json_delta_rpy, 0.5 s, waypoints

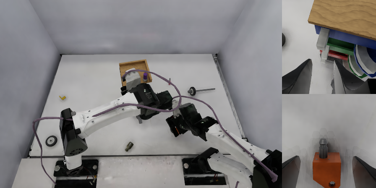R 188 -192 36, 44 30 -85, 56 -83 -1, 61. L 256 45 250, 80 38 -46, 43 -90 2, 27. Camera -109 9 852, 53 -2 -85, -2 -100 1

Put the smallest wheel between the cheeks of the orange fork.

{"right": {"position": {"x": -8.6, "y": -6.9, "z": -12.0}, "rotation": {"roll": -1.3, "pitch": 1.6, "yaw": -0.5}}, "left": {"position": {"x": 0.3, "y": 1.5, "z": 1.1}, "rotation": {"roll": -0.1, "pitch": 0.1, "yaw": 0.3}}}
